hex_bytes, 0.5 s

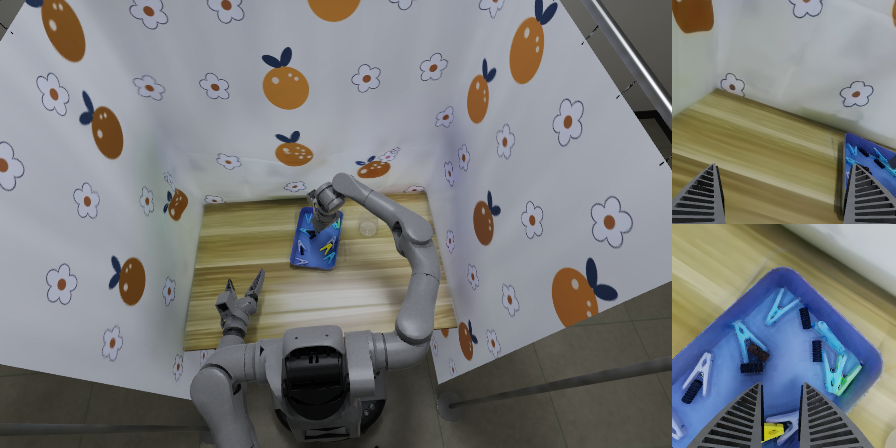R -69 1307 704, -11 97 19, 80 -3 60, 35. L -333 1232 468, -4 40 91, 94 -31 18, 119. Camera 1385, -1 88 48, 100 1 0

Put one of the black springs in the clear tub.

82A6E192E8346C678EB28800800800800800800021
